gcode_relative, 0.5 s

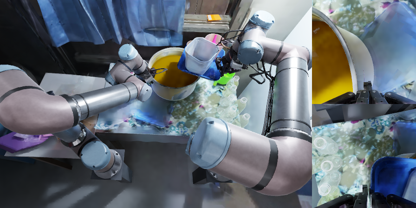R 402 -286 298, 5 15 -99, 30 94 16, 5. L 452 79 163, 20 -29 -93, -53 77 -35, 0. Camera -163 18 969, 50 3 -87, 2 -100 -2

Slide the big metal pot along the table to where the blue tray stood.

T1 G91 G1 X0.0 Y0.0 Z0.0 A0.0 B0.0 C0.0 S0.0
T2 G91 G1 X6.8 Y-10.0 Z2.6 A0.0 B0.0 C0.0 S0.5
